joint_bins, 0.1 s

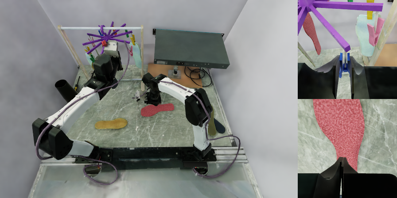R joints 39 118 95 -63 -9 -57, 311 -59 75, -3 18 -98, 99 10 -1, 0. L joints -26 82 72 7 -20 0, 446 154 353, 99 -11 -5, -11 -99 0, 14. Camera -123 6 856, 52 -3 -85, -2 -100 2

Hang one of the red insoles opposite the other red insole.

128 128 127 129 128 128 0 128 128 128 128 128 128 0
